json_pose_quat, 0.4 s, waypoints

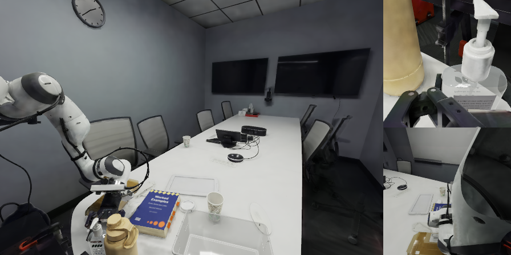R 291 -3 90, -74 -53 -42, -59 81 0, 72. Camera 105 -544 649, 81 52 -26, 54 -84 -1
{"arm": {"position": [0.291, -0.003, 0.090], "rotation": [0.512, 0.260, -0.802, 0.165], "gripper": 0.072}}

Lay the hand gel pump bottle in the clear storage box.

{"arm": {"position": [0.291, -0.004, 0.145], "rotation": [0.512, 0.258, -0.802, 0.167], "gripper": 0.033}}
